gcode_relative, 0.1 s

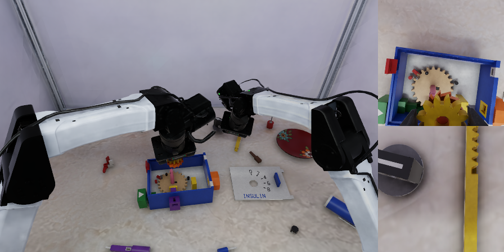R 506 -152 72, 49 -4 -87, -27 -96 -11, 36. L 313 54 158, 44 4 -90, 27 -96 9, 47. Camera -169 10 665, 77 0 -64, 0 -100 0

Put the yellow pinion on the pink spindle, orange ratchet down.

T1 G91 G1 X0.6 Y-1.9 Z-2.0 A-0.9 B0.2 C-0.4 S34.8
T2 G91 G1 X-0.4 Y-0.1 Z-1.8 A0.1 B-0.2 C0.0 S40.9
